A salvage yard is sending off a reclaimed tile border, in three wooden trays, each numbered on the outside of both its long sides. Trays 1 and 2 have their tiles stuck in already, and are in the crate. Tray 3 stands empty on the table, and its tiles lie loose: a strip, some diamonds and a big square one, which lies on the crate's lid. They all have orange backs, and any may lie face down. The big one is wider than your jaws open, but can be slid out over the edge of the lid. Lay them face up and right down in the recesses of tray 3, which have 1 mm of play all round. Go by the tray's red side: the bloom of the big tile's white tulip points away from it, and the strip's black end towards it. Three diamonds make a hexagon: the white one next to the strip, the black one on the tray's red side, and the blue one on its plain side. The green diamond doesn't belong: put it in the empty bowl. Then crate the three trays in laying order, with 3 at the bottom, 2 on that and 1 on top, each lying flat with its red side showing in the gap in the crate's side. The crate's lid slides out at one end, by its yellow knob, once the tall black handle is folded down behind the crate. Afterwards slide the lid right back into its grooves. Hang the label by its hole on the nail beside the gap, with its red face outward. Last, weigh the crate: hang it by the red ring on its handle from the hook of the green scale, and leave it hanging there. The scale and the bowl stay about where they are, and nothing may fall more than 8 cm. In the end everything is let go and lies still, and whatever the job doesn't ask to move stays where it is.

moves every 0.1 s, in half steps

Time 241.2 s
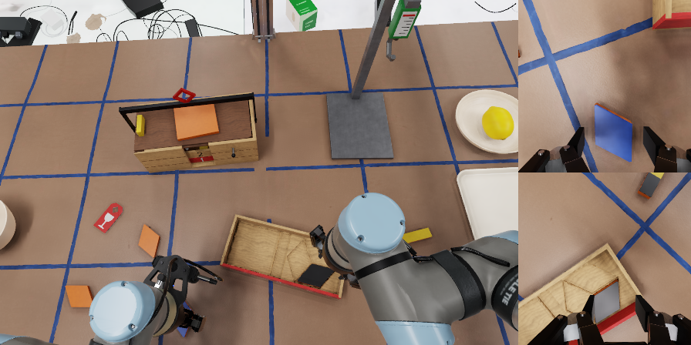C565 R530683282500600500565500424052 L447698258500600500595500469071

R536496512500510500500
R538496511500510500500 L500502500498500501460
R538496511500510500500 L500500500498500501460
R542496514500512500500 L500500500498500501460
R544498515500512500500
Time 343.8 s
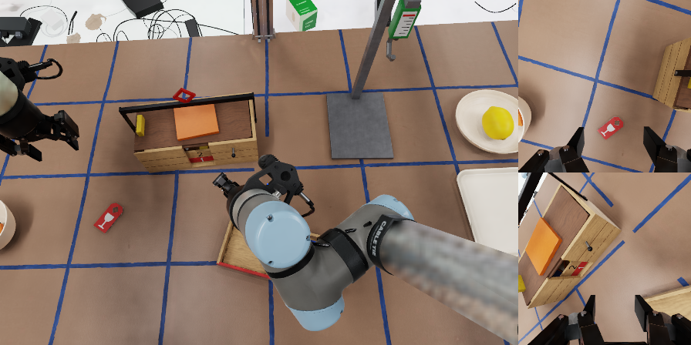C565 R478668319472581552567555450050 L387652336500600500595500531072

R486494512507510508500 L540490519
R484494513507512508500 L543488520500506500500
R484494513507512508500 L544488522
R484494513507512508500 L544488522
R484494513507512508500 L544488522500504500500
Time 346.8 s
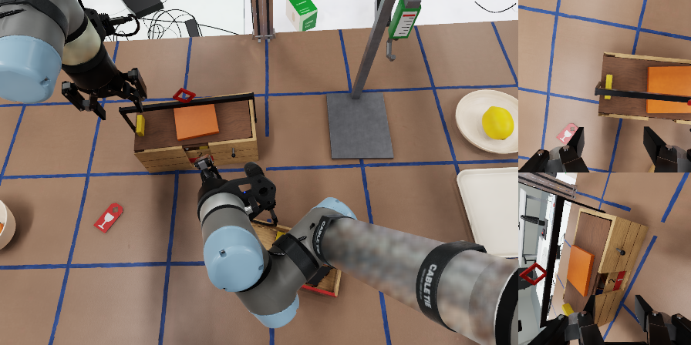C565 R466662330476563574532577444050 L422643354500600500598500520072

R484494513507512508500 L544488522
R484494513507512508500 L545488521500506500500
R484494513505512509500 L545488521
R487496509504510507500 L536490517
R488498511504510507500 L536490517
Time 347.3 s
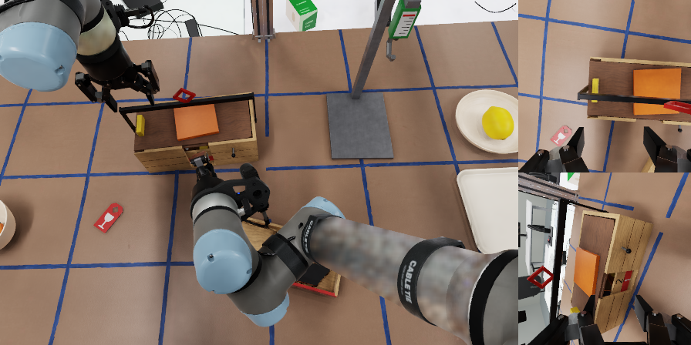C565 R464661332478560577525580445050 L429641357500600500598500517072

R486500512505510509500 L536490517500504500500
R485500515507510508500 L540490519
R485500518507510508500 L543488520
R485500518507512508500 L544488522500504500500
R485500518507512508500 L545488521
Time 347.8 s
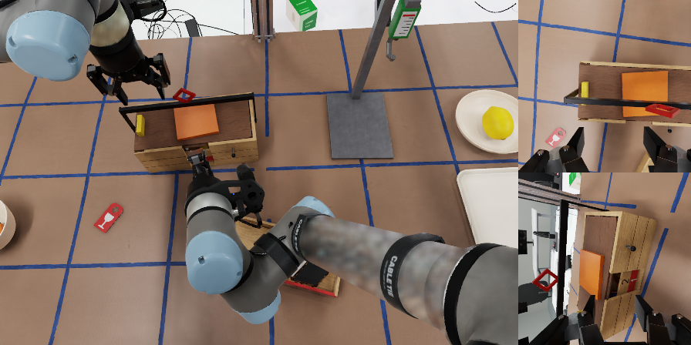C565 R462660334480557579520582446050 L434640359500600500599500516072

R485500518507512508500 L545488521500506500500
R485500518505512509500 L545488519
R487500514504508507500 L535490515
R490506515503506505500 L534492516
R490510515 L531492515
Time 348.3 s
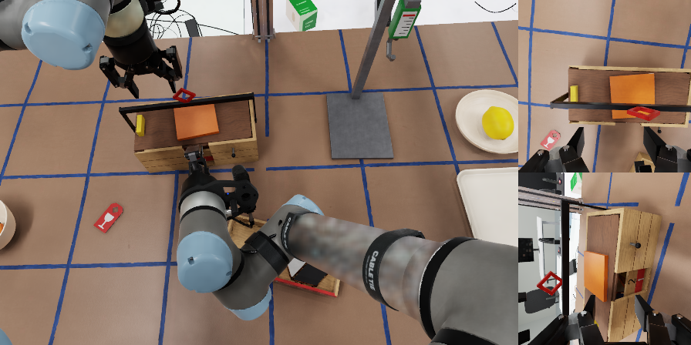C565 R460660336482554582513584447050 L440639362500600500599500514072

R493514515 L531492515500504500500
R493516515 L530492513
R495516516 L527492512
R497514515 L526492511
R497514515501502502500 L524494510
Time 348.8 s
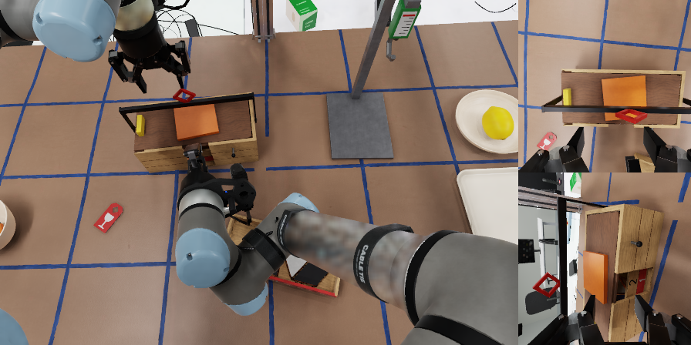C565 R459662339482554582512584448050 L444637364500600500599500513072

R496512514 L524494510
R498512513 L521494509500502500500
R497510511 L518496508
R499510510 L517496507
R499510510 L515496506
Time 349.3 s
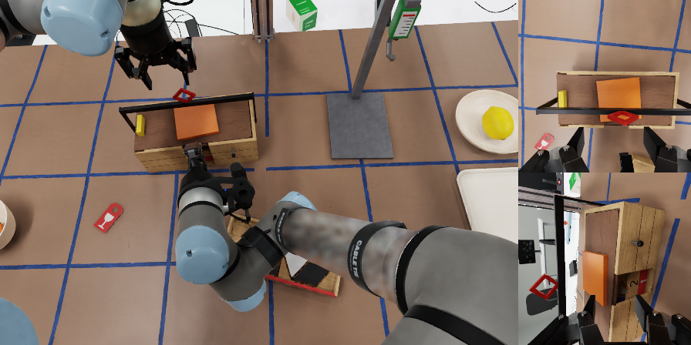C565 R458664340482553583511585448050 L447637366500600500599500512072

R499508510 L515496506500502500500
R498508508 L512496505
R499508507 L512496505
R498506505 L511498503
R498506505 L511498503
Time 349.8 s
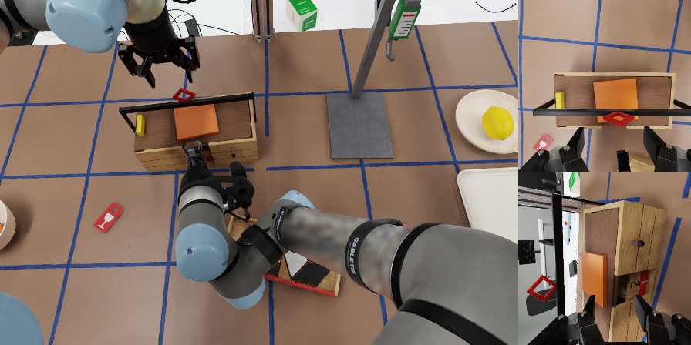C565 R458664341482553583511585448050 L448636367500600500599500511072

R498506505 L511498503
R498506505 L509498504498502501500
R498506505 L509496504
R498506505 L509496504
R498506505 L508496502
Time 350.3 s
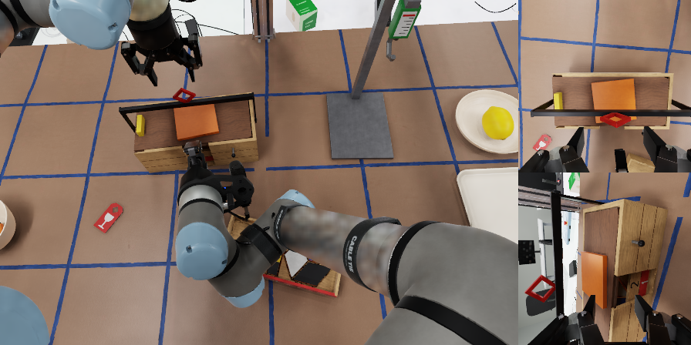C565 R458665342482553583511585448050 L450636367500600500599500511072

R498506505 L508498502
R499506507 L508498502
R500506504 L508498502
R500506504 L508498502
R499504503 L505498502
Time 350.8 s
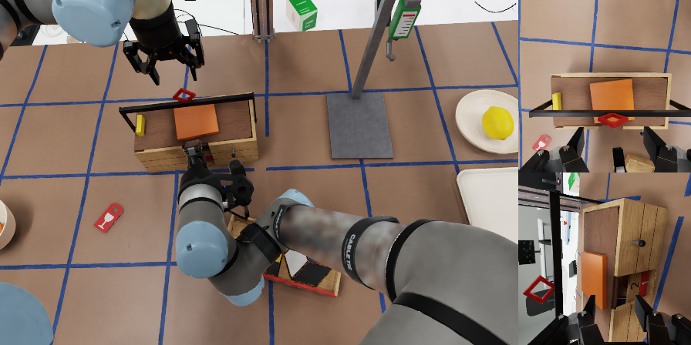C565 R458666343482553583511585448050 L451636368500600500599501511072

R501504502 L504498500
hold
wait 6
L498512501
L498520501
L498528501
